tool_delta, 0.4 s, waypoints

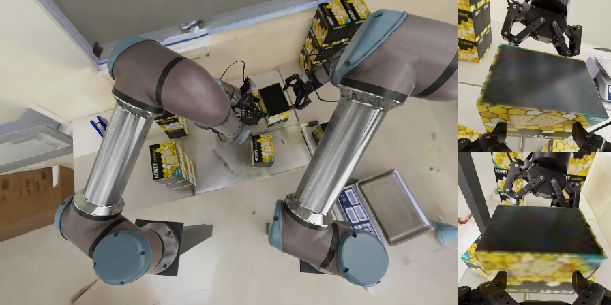R 213 895 517, -66 73 -17, -30 -5 95, 88. L 114 902 482, 71 70 6, 28 -21 -93, 88. Camera 1175, -4 96 29, 100 4 0

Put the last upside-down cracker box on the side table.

R468498495500501500500 L516497538500499501500
